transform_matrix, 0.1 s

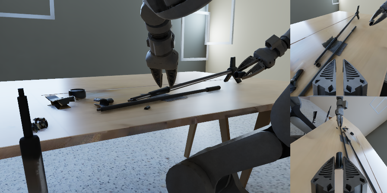R 372 -416 95, 48 69 -54, 83 -16 53, 33. L 478 13 81, 35 -60 -72, -89 -45 -6, 29. Camera -95 773 206, 65 -74 -18, -75 -66 0
right matrix: -0.285 0.832 0.476 0.372 0.703 -0.157 0.693 -0.416 0.651 0.532 -0.541 0.095; gripper: 0.033
left matrix: 0.288 -0.891 0.351 0.478 -0.657 -0.451 -0.604 0.013 0.696 -0.057 -0.715 0.081; gripper: 0.029

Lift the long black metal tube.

right matrix: -0.289 0.808 0.514 0.371 0.736 -0.157 0.659 -0.446 0.612 0.569 -0.549 0.097; gripper: 0.000
left matrix: 0.106 -0.981 0.161 0.522 -0.776 -0.183 -0.603 -0.050 0.621 -0.061 -0.781 0.085; gripper: 0.031
